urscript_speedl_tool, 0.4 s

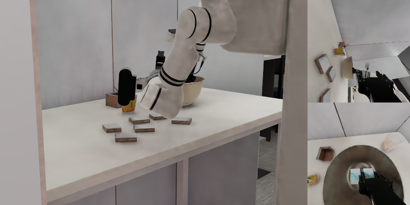R 101 280 1538, -26 92 31, 76 0 65, 44. L 17 155 1243, 2 -11 99, 10 -99 -11, 61. Camera 326, 0 21 98, 100 0 0

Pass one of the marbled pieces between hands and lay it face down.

speedl(in_tool([0.004, -0.002, -0.013, 0.02, 0.00, 0.01]), a=5) # right
rq_move(138) # right
speedl(in_tool([0.000, 0.000, 0.000, 0.00, 0.00, 0.00]), a=5) # left
rq_move(0) # left
